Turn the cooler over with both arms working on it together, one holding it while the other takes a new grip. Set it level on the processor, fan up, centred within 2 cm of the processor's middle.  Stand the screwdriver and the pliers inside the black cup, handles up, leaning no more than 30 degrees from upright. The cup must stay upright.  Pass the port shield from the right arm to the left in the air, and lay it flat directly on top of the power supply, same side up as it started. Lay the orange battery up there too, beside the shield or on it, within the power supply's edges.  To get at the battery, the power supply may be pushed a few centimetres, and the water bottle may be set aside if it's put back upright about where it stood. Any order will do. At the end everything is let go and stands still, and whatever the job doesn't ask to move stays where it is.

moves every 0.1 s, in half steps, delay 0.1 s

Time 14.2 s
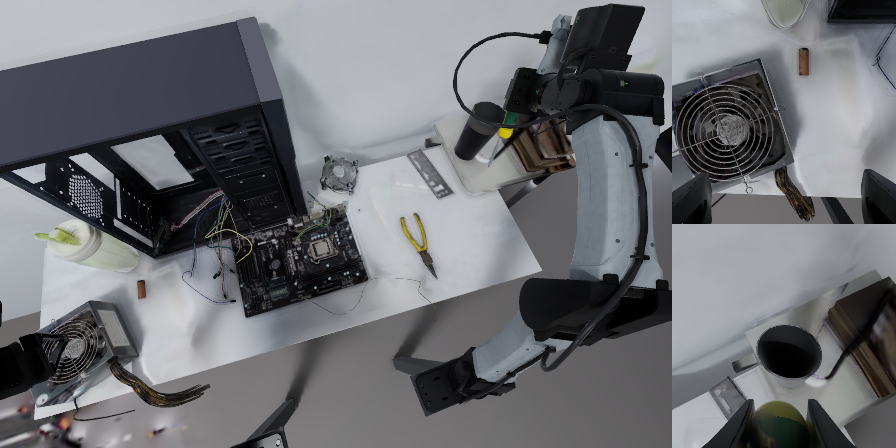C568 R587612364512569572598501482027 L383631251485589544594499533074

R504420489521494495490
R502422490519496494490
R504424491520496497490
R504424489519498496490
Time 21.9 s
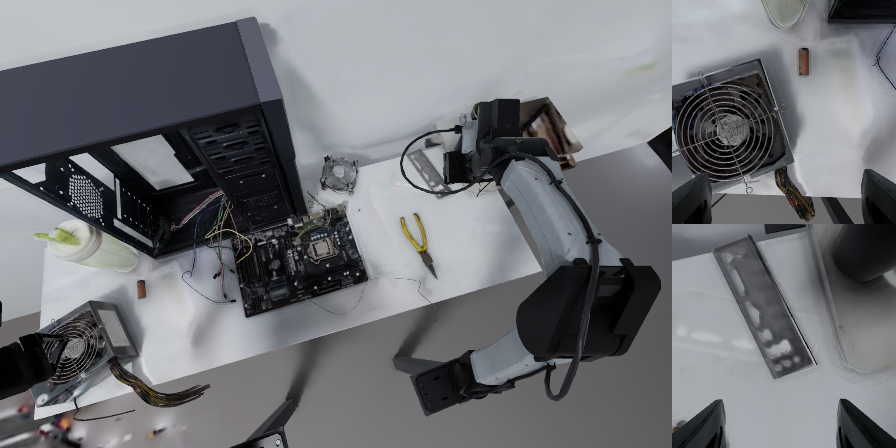C568 R570659346502592539600495506058 L383631251485589544594499533074

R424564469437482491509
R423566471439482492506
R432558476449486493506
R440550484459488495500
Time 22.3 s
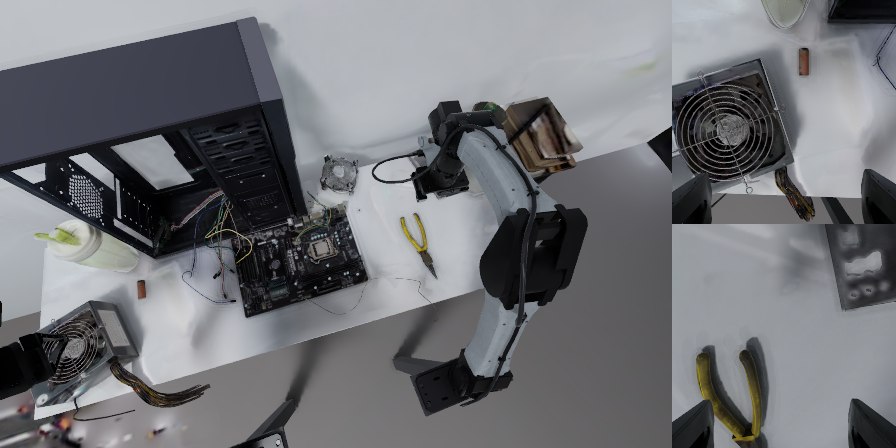C568 R558673336504600494598497520068 L383631251485589544594499533074

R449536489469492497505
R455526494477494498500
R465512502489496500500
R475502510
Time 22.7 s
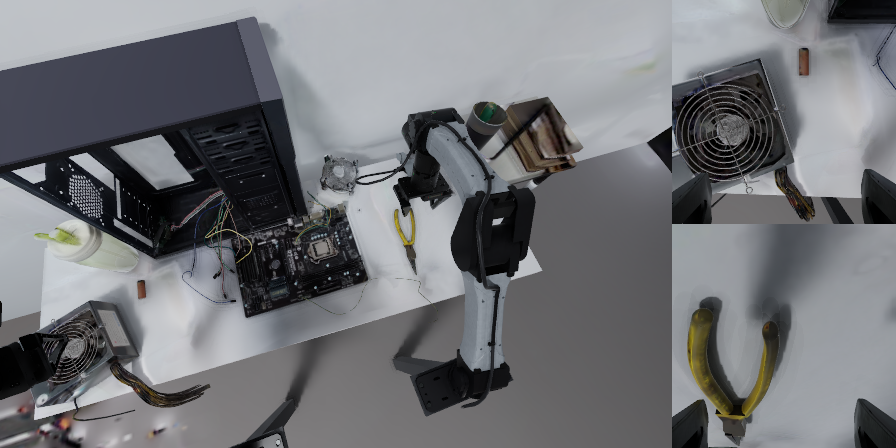C568 R552681332508595471597499526074 L383631251485589544594499533074

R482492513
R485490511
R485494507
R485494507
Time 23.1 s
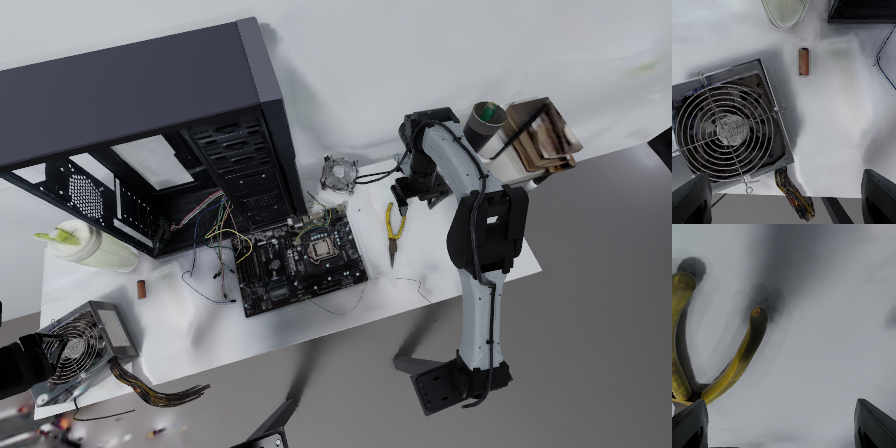C568 R551681332508595470597500526074 L383631251485589544594499533074

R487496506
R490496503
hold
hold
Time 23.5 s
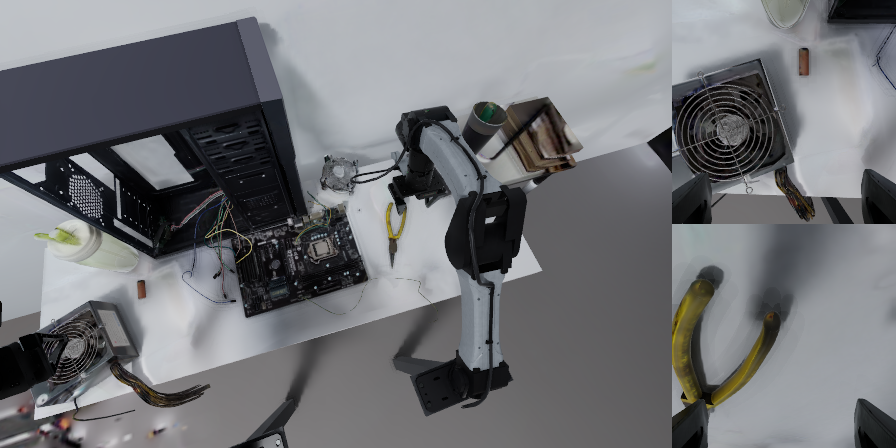C568 R549680333508596472596500526074 L383631251485589544594499533074

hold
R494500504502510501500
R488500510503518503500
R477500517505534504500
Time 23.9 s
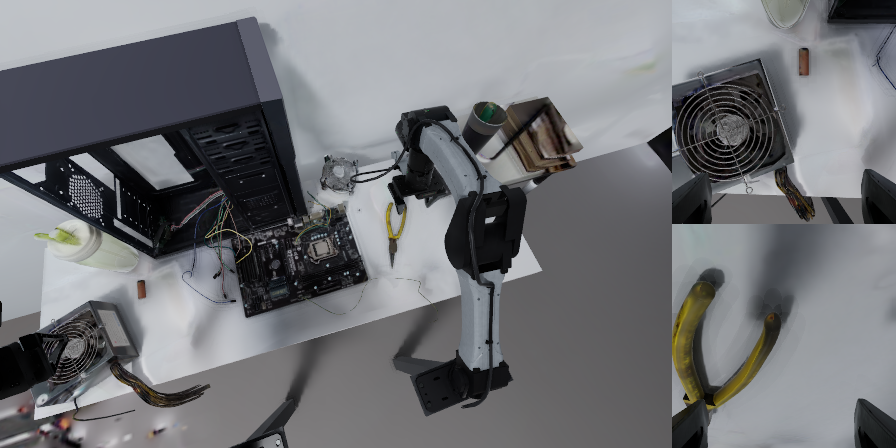C568 R549680334507596472597500524074 L383631251485589544594499533074

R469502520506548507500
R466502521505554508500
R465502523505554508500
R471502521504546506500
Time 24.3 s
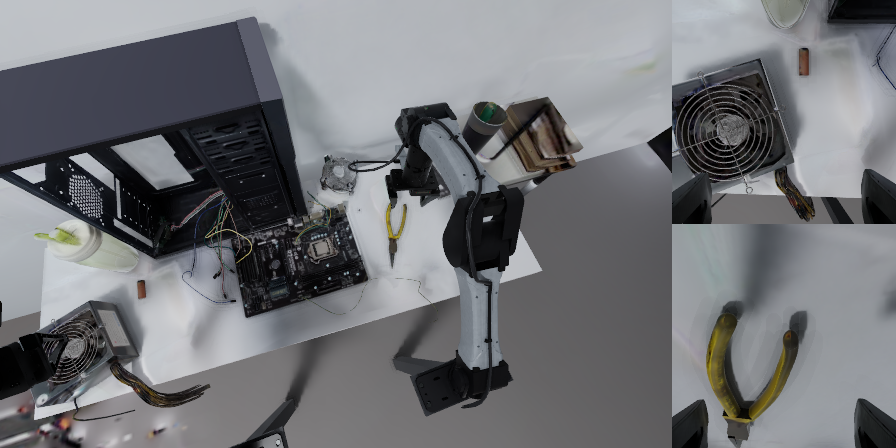C568 R545680336499597474600502503074 L383631251485589544594499533074

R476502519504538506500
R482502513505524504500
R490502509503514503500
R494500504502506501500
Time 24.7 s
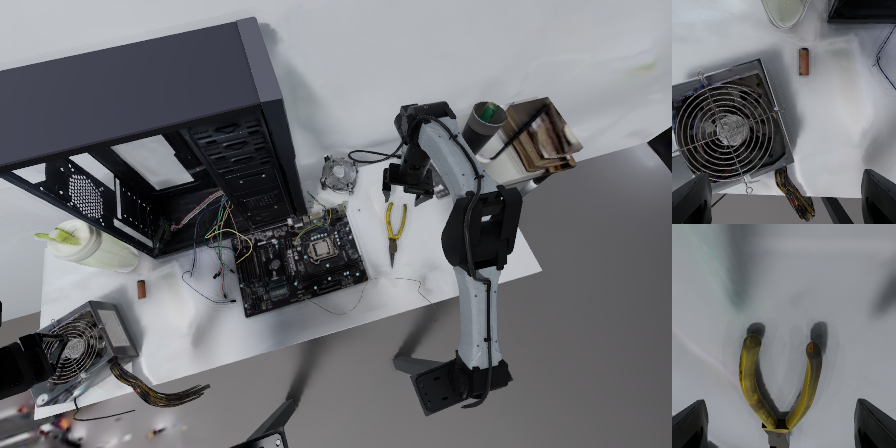C568 R542681338492597476599504485074 L383631251485589544594499533074

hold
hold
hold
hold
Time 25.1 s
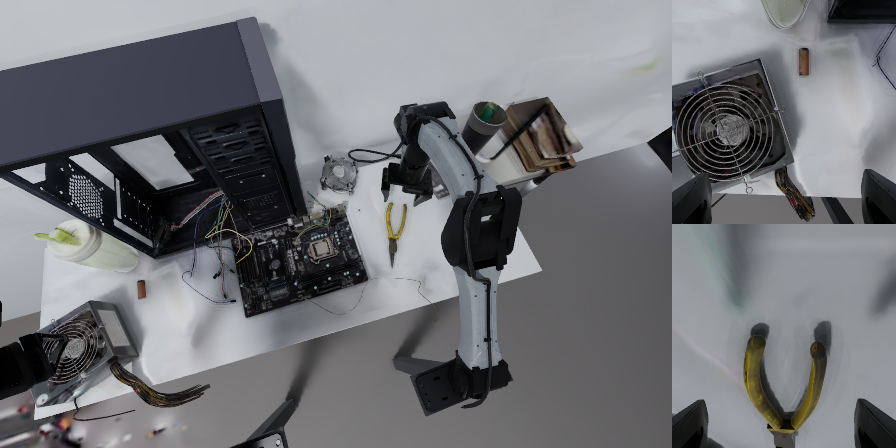C568 R541681338492597476599504484074 L383631251485589544594499533074

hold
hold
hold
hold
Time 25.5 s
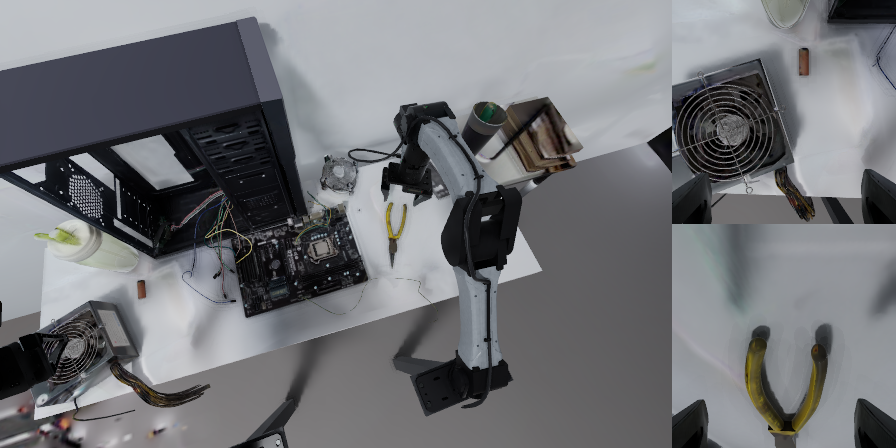C568 R541681339492597477599505484074 L383631251485589544594499533074

hold
R497520490492500499500
R494542481484502496500
R495560474478502496500
R495566473474502494500
R499552480482502495500
R500536489491502496500
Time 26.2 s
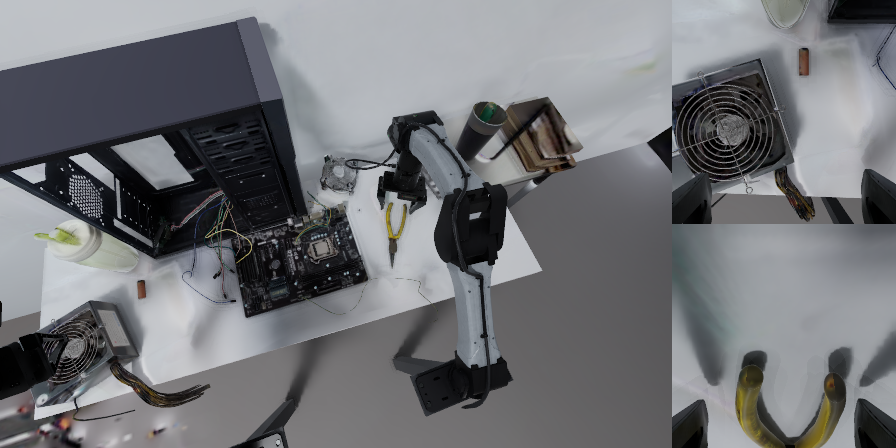C568 R540688336493595469599502483074 L383631251485589544594499533074

R500518494
R501516492
R501516492
R501516492
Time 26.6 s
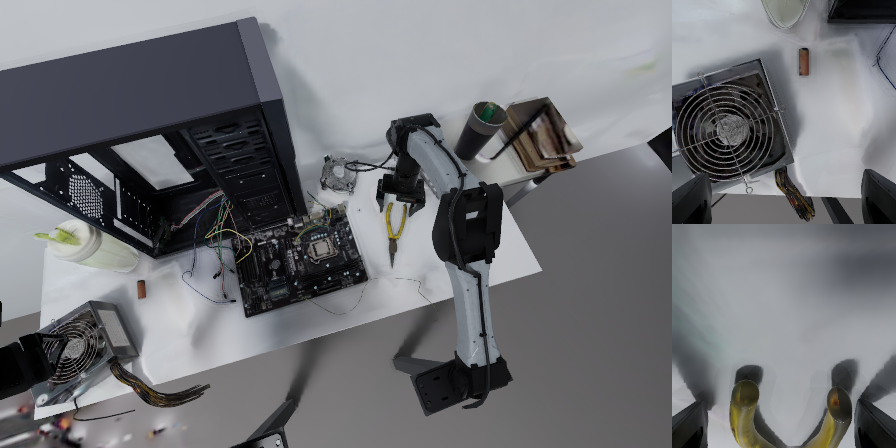C568 R540691335494594467598500482074 L383631251485589544594499533074

R501516492494498500464
R501516492494498500464
R501516492496498500483
R501516492496498500487
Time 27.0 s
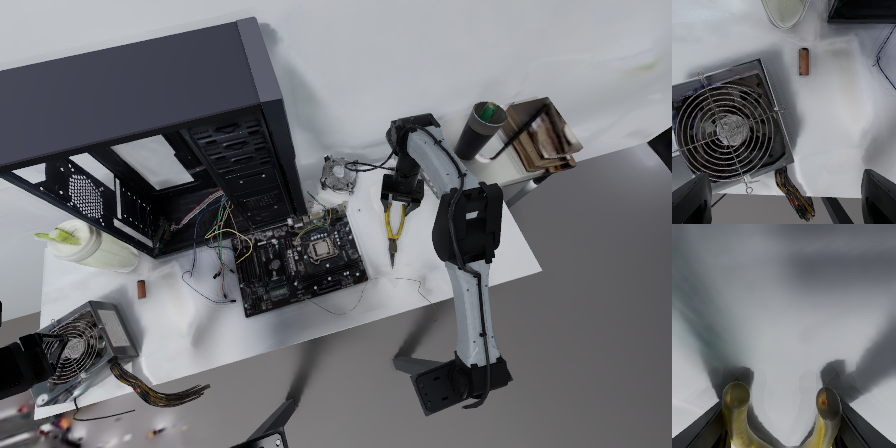C568 R540691335494594466598500482052 L383631251485589544594499533074

R501516492496498500487
R501516492496498500487
R501516492
R501516492
R501516492
R501516492
R501516492
R501516492
R501516492
R501516492
R503492486497498501490
R505470481500498500490
R521426484511498500490
R534382494524498498490
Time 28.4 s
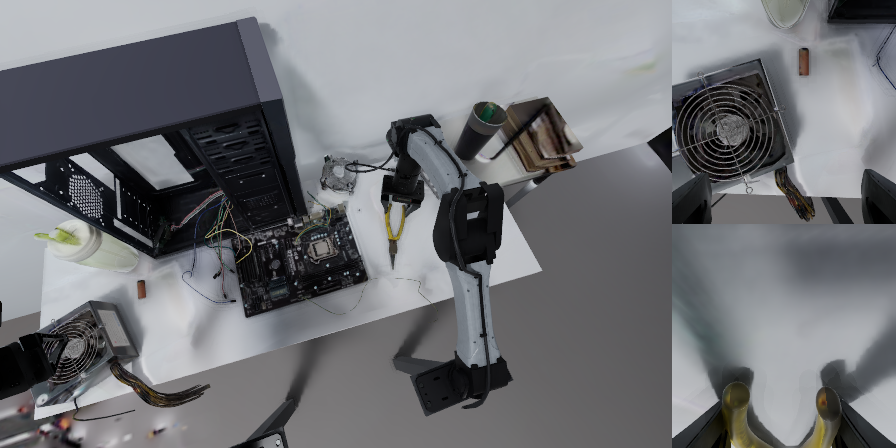C568 R540691334494594466598499482052 L383631251485589544594499533074

R558340527547498494490
R577310555567498493490
R599304566573500489490
R612314560570502484490
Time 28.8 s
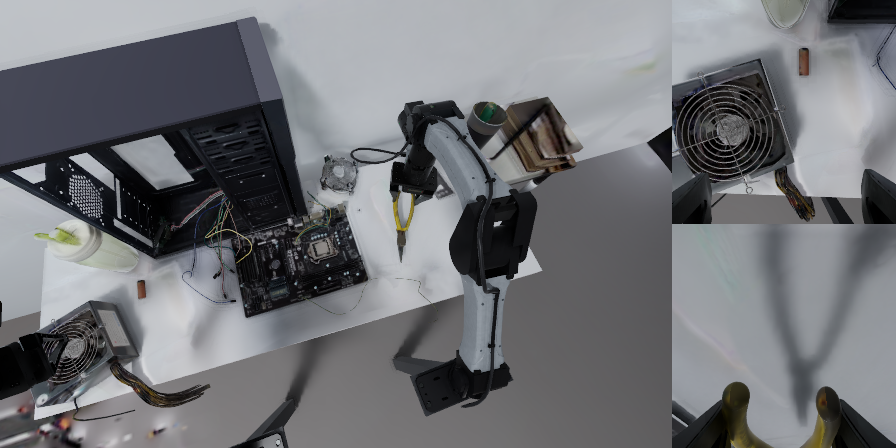C568 R545672338494599486599504483052 L383631251485589544594499533074

R611324557569500481490
R606322558569500481490
R607310556572500480490
R608300558575500482490
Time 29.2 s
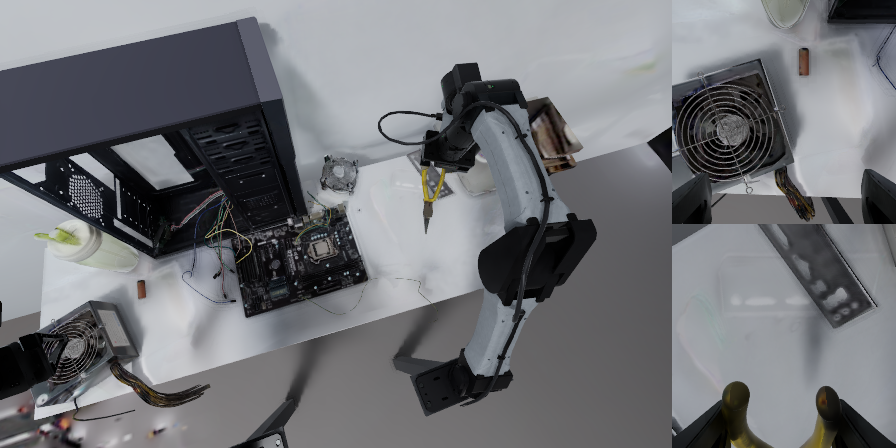C568 R559651349499598518599504484052 L383631251485589544594499533074

R608294554576502480490
R606290547576502480490
R603296539572502480490
R599300531569502481490
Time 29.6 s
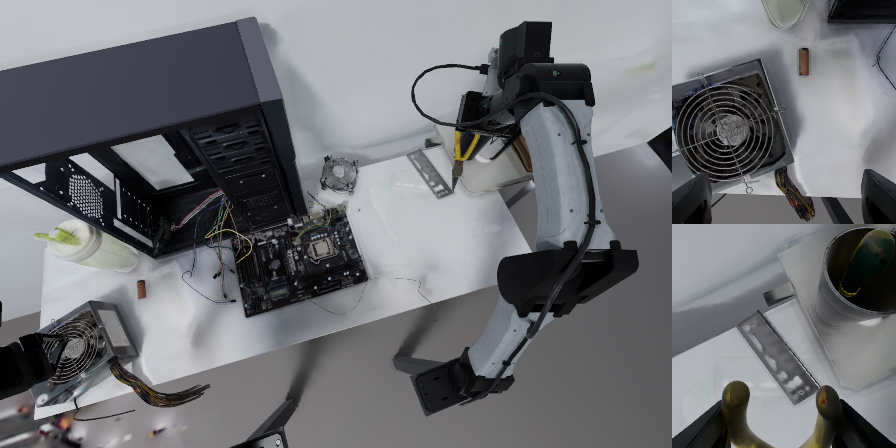C568 R573629362504585552599504485052 L383631251485589544594499533074

R587318520562502483490
R571332510554500486490
R552350498545500487490
R544360497542500490490
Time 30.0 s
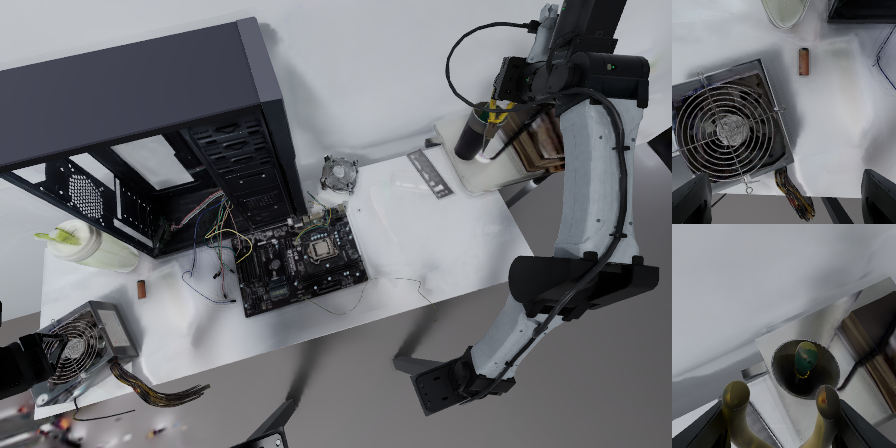C568 R585611370510568573599502484052 L383631251485589544594499533074

R531398491531500492490
R523422485521500495490
R519442479514502497490
R517444479512502496490
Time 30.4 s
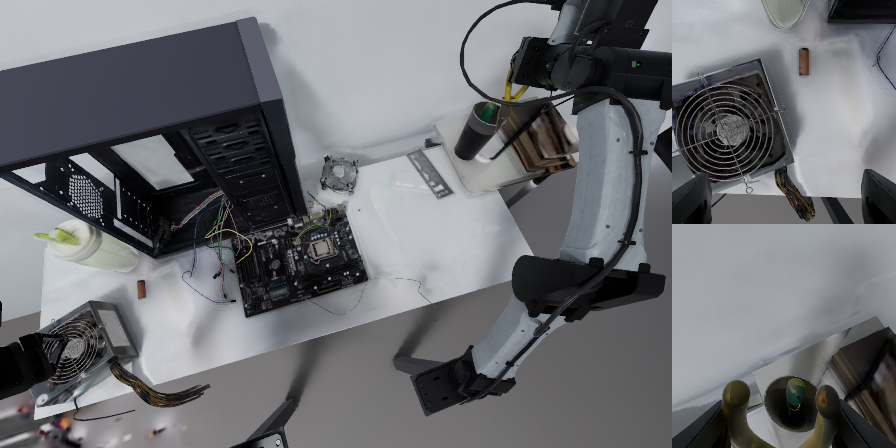C568 R588603373511560580599502486052 L383631251485589544594499533074

R517444479512502496490
R517444479512504496490
R514450480512504496490
R510458480510502497490
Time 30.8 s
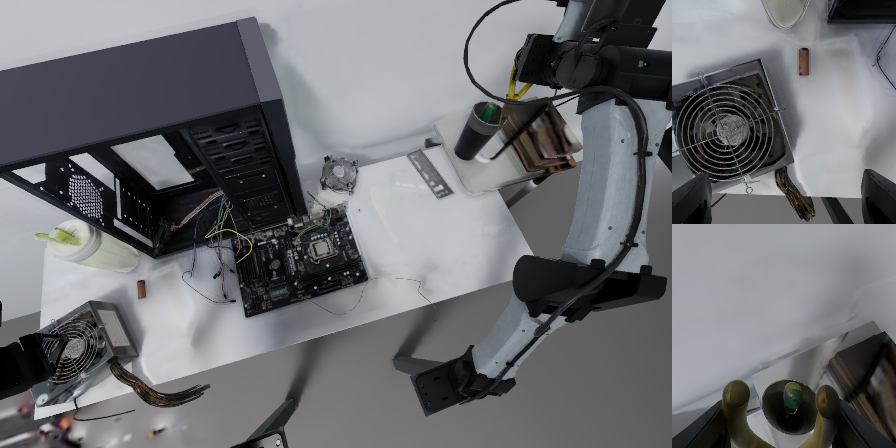C568 R589600372511558581599501485052 L383631251485589544594499533074

R505466482507502498490
R502478488
R501492496
hold
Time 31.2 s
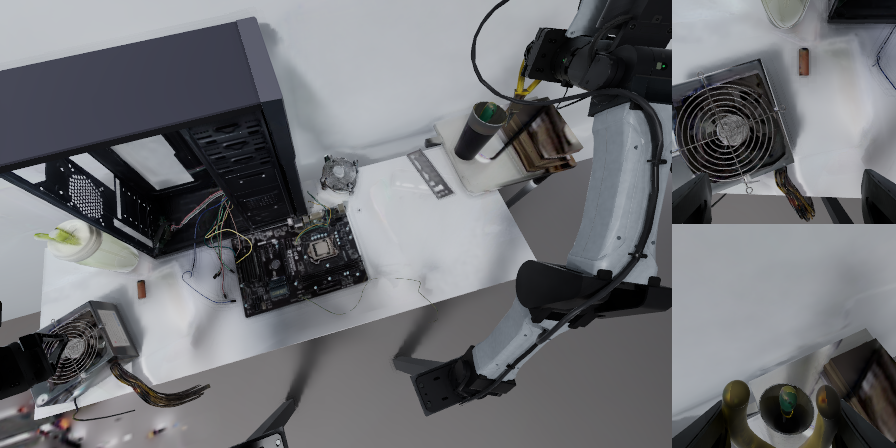C568 R590595370512555583599501485052 L383631251485589544594499533074

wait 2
R501500513505500498490
R505498527511500498490
R506502545520500497490
R507518554520500497490
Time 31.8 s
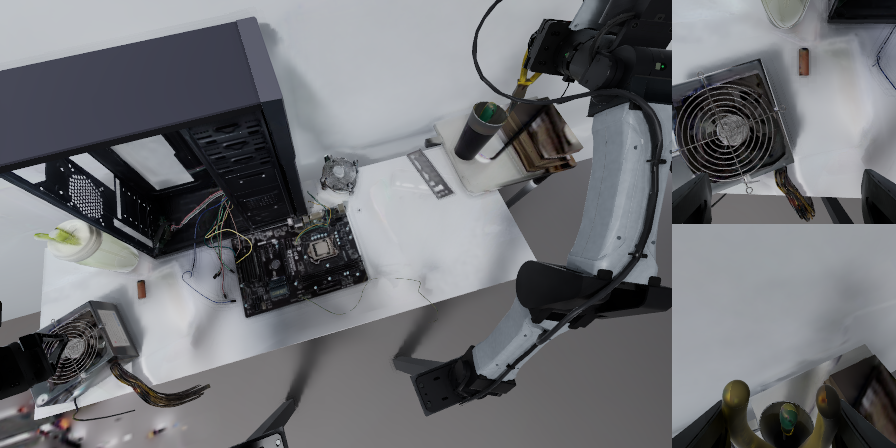C568 R590592373513548587599501485052 L383631251485589544594499533074

R509536550519500496490
R507546543514500497490
R504564523
R502572507
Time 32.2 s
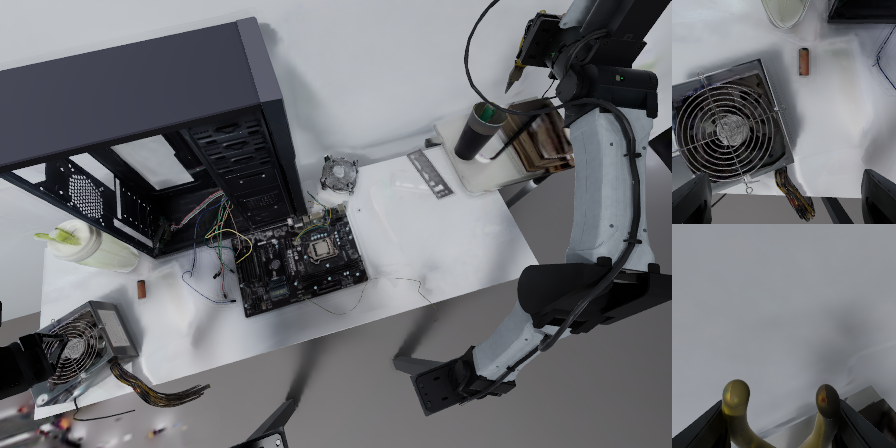C568 R591594383514534593599501485052 L383631251485589544594499533074

R500580496
R500580494
R498596493
R500612494
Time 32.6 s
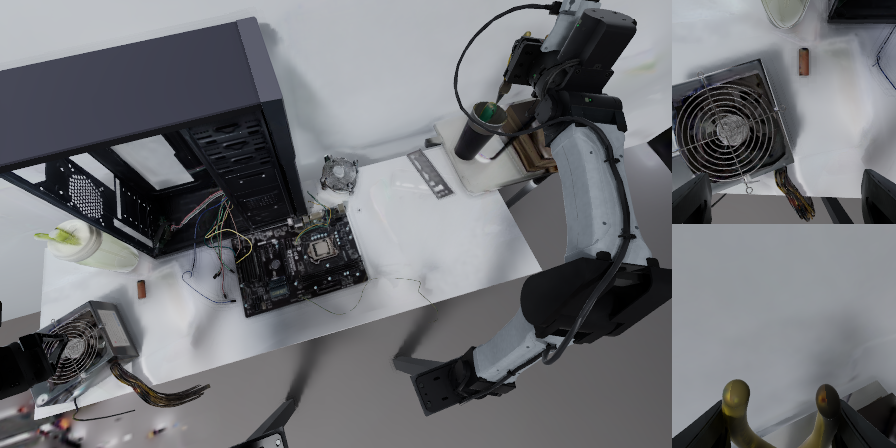C568 R592605383514532594599501485052 L383631251485589544594499533074

R499632491493500502490
R500666494484500502490
R501698498475500503490
R500722500470500506490
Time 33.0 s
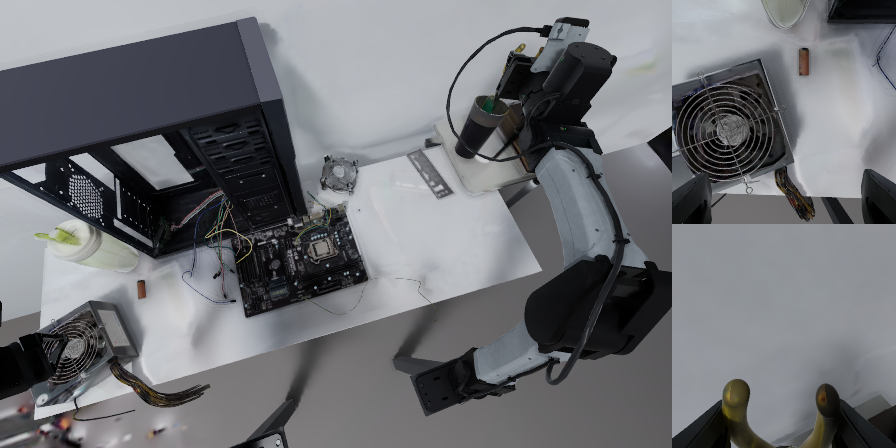C568 R591612382514524596599501485052 L383631251485589544594499533074

R501676503481500504490
R500638500486500503490
R501610498487500501490
R501596498487500501490
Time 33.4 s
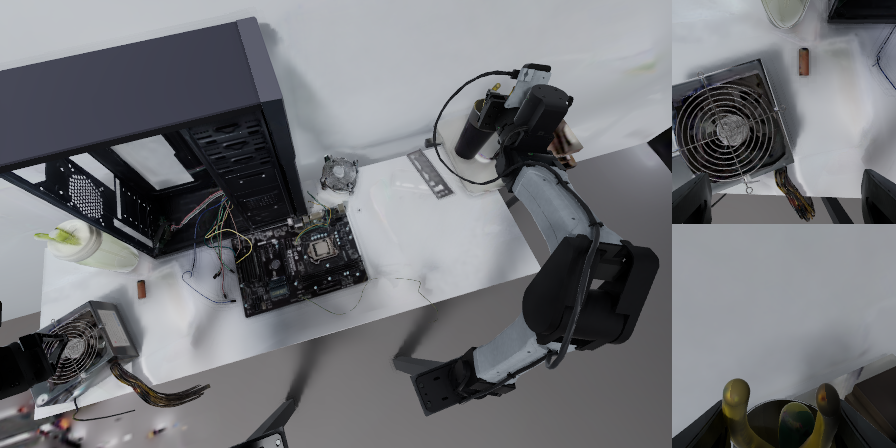C568 R591632382514529595599501485052 L383631251485589544594499533074

R500582500487500501490
R500572500489500502490
R501566498489500502490
R501566498489500502490
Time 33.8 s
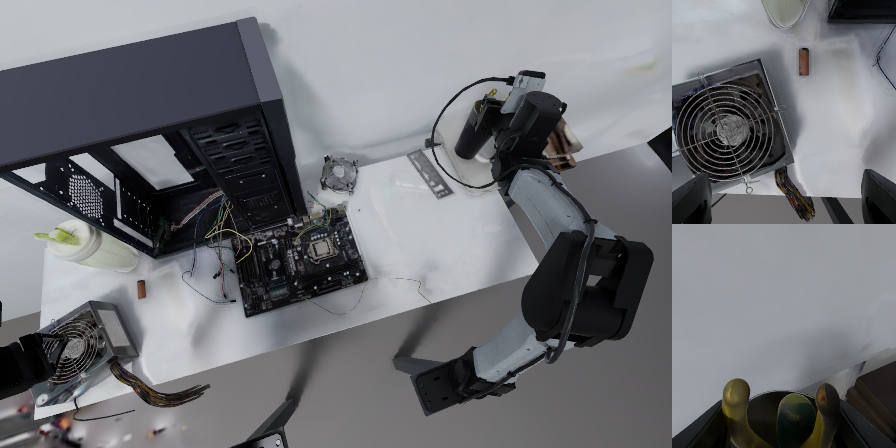C568 R591636382514529595599501485052 L383631251485589544594499533074

R501564498487500501515
R501564498487500501515
R501558498489500502511
R501546498490500503500
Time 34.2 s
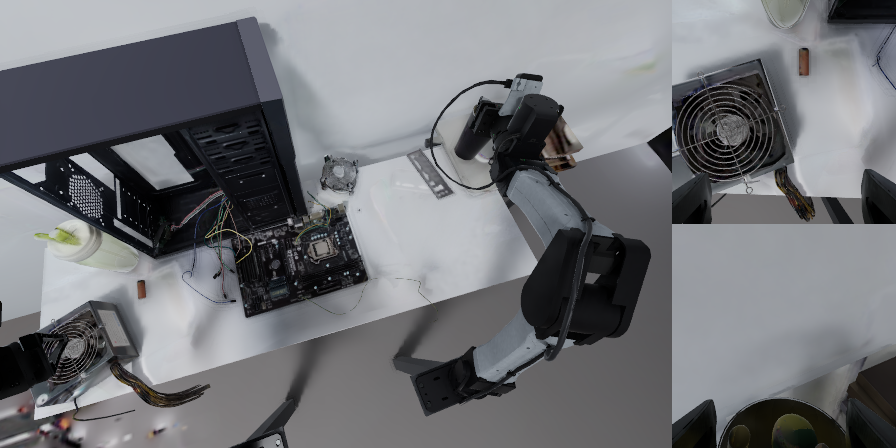C568 R591639382514531594599501485065 L383631251485589544594499533074

R501530498493500502500
R501512498
hold
hold
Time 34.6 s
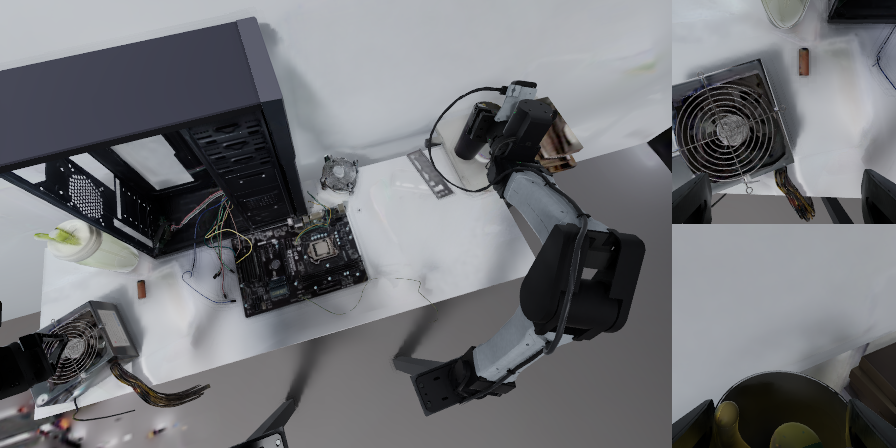C568 R592643382514534593599501485066 L383631251485589544594499533074

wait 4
R500482500
R500462500
R498434482
R495414462507500498500
R488404425511500498500
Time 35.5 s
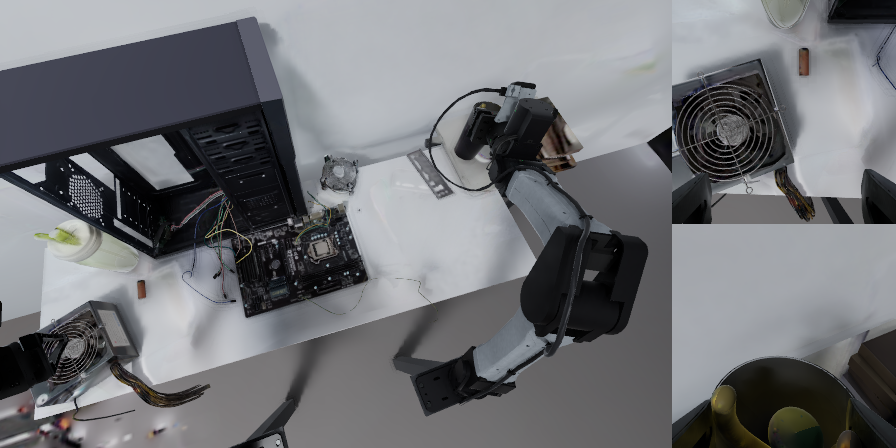C568 R592644380514539591599501485066 L383631251485589544594499533074

R482402395513500499500
R471466397495484496500
R462528415479468494500
R451596443460452491508
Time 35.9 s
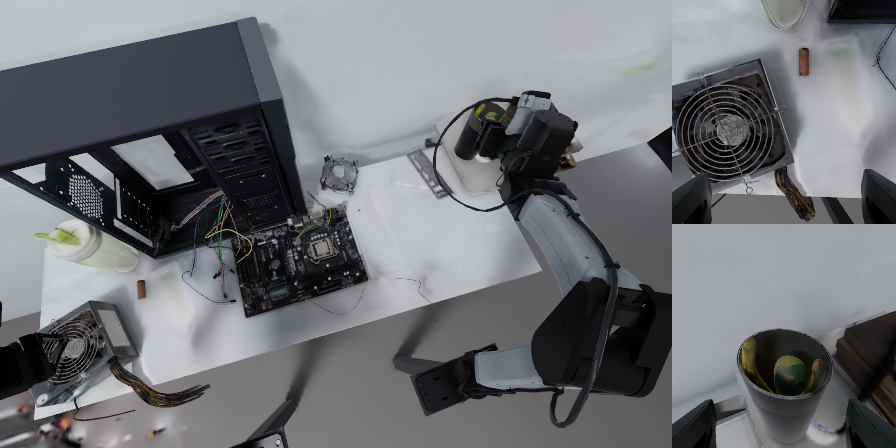C568 R589637364512541590599500487066 L383631251485589544594499533074

R443628459453440489508
R437630474455434489508
R438642478455432489505
R445618488463436490506
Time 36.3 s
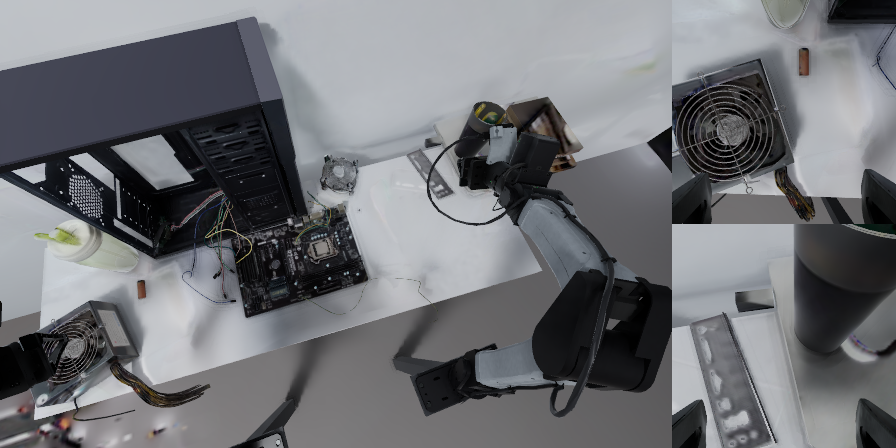C568 R582662354491569572599498513076 L383631251485589544594499533074

R453584499473442492500
R463542512488452493500
R468524516496460494500
R477500521503472497500
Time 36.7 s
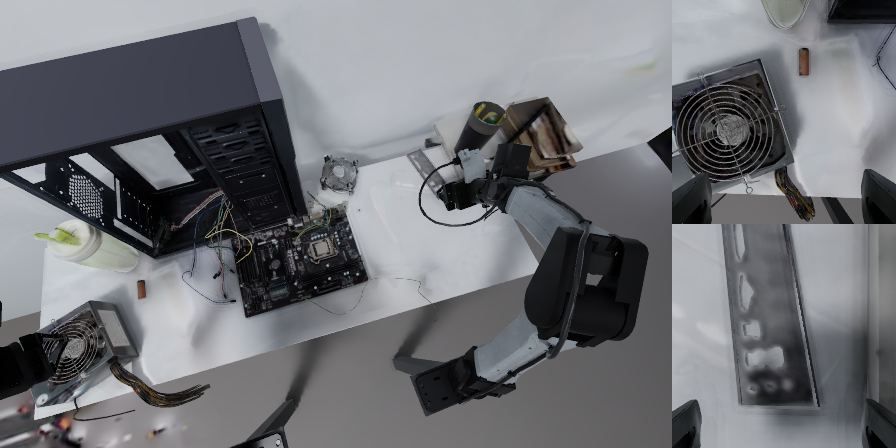C568 R577682349478584550593503537080 L383631251485589544594499533074

R483486523507482498500
R484476524509488499500
R485476522508492501500
R486476520508492501500
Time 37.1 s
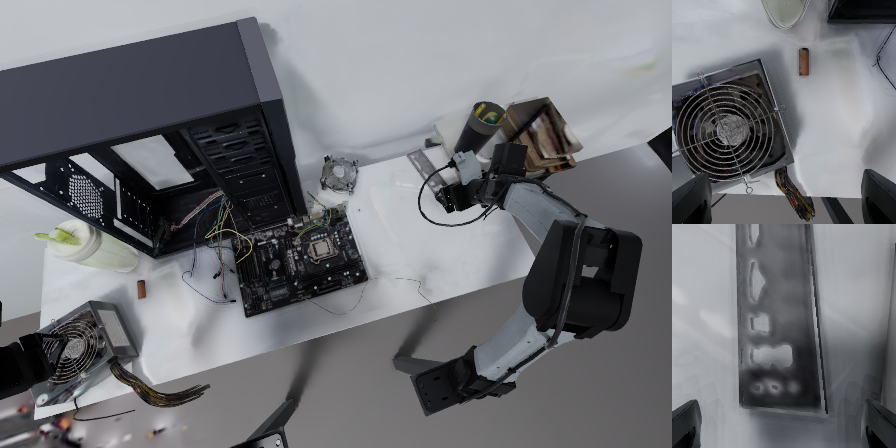C568 R576684349476585547590502543080 L383631251485589544594499533074

R486478520508494501500
R487482517508494501500
R488490510504496501500
R493492508
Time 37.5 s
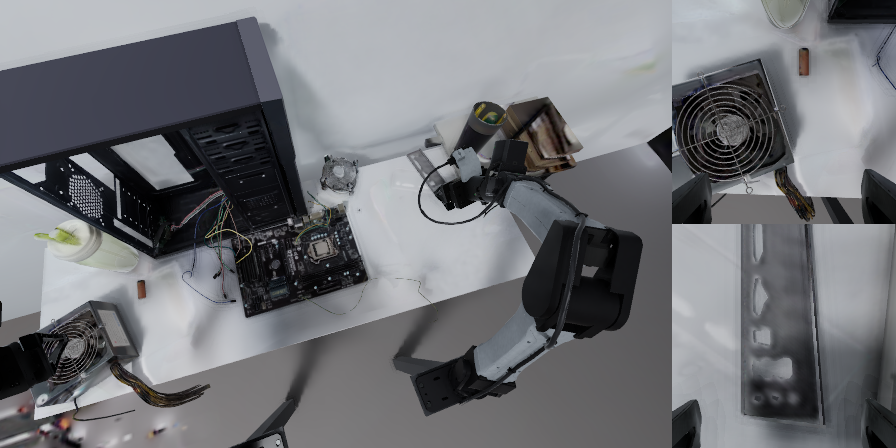C568 R575683350474584548589501545080 L383631251485589544594499533074

R496494505
hold
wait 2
R495518509
R487534517
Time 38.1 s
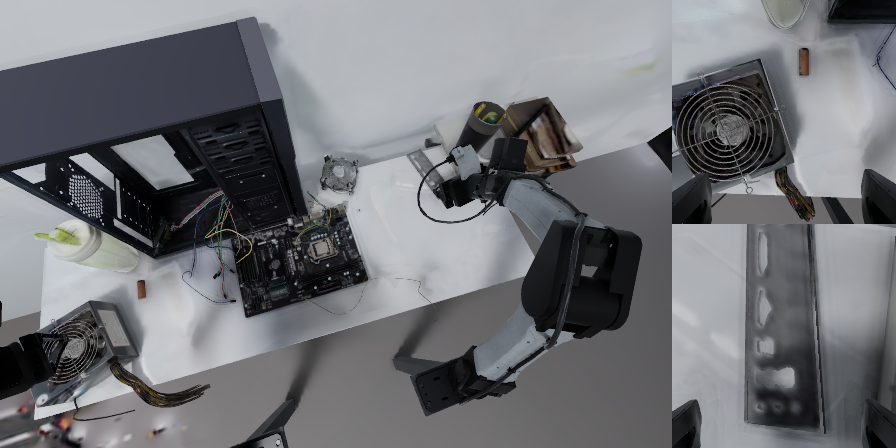C568 R574682352473583549589501546080 L383631251485589544594499533074

R484548526
R486552527
R493540523
R501530515
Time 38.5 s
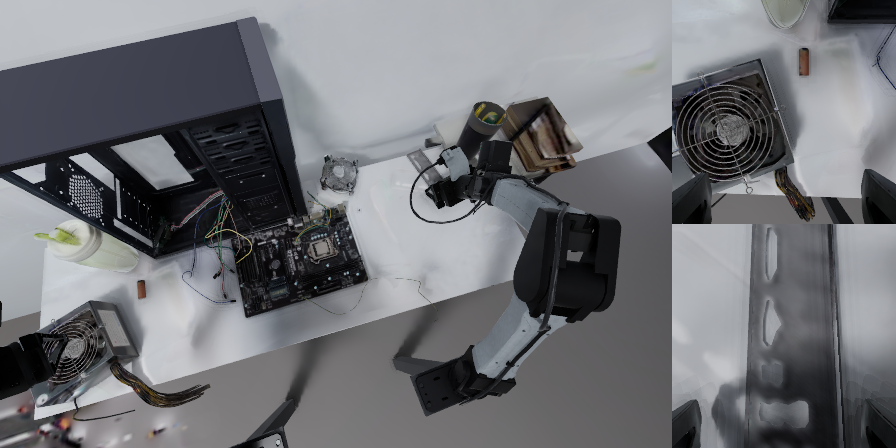C568 R571688355472583548587501549080 L383631251485589544594499533074

R505514510
R507514503
R507514498496506499500
R507514498496506499500
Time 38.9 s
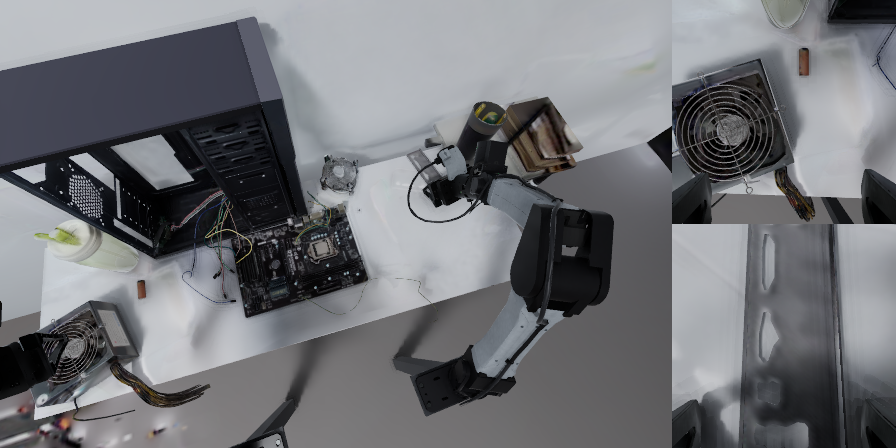C568 R570690357472582549587501549080 L383631251485589544594499533074

R507514498496506499500
R507514498496506499500
R507514498496504499460
R506514496496504499460
R503512493496502499478
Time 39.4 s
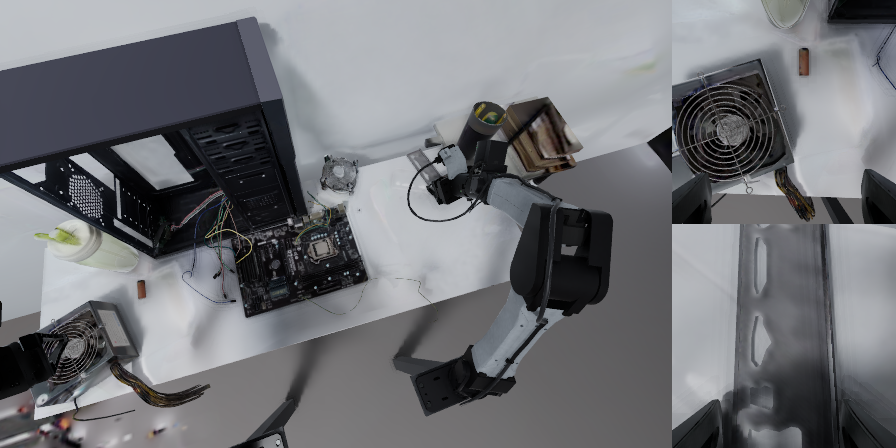C568 R571690358473582550588500547054 L383631251485589544594499533074

R504512491496502499489
R504512491496502499489
R502512490496502499489
R501512492
R501512492
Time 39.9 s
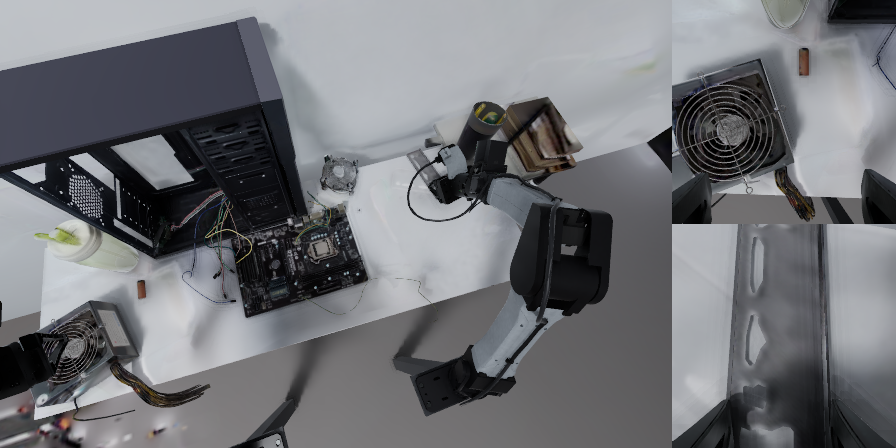C568 R571690358473582550588501547049 L383631251485589544594499533074

R502512490
R502512490
R502512490
R502512490
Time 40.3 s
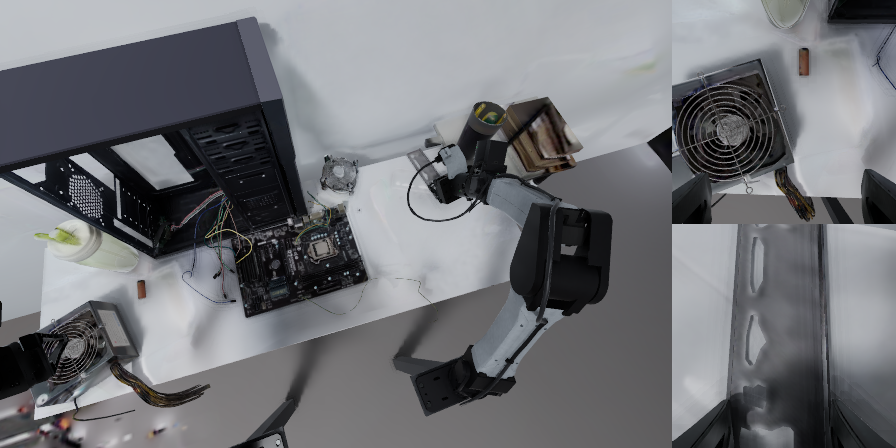C568 R571690358473582551588500547049 L383631251485589544594499533074

R502510490
R502512490
R500492483
R501472475
R490438458496494500490
R480404445500490500490
R447392437506472500490
R415388436517456500490
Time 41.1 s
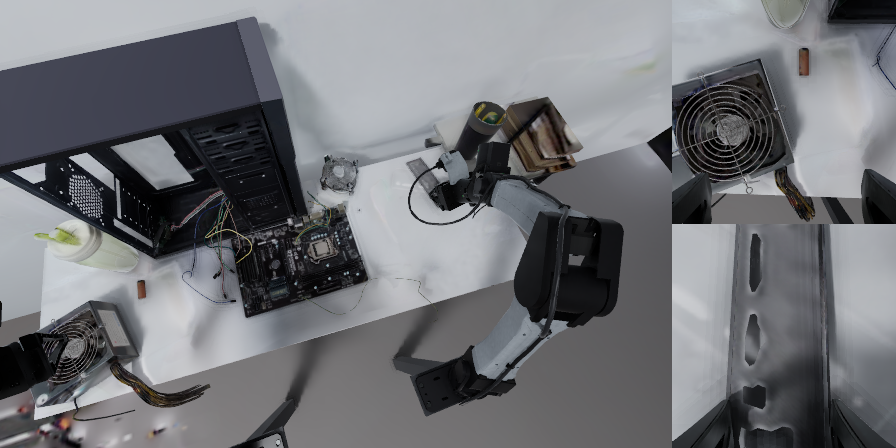C568 R569687348472586542588505547049 L383631251485589544594499533074

R385396431521440502490 L521506508503512499500
R368406424521432506490 L542510514503526499500
R363416420519428507490 L579520528508548497500
R363418416520428510490 L610522538512568496500
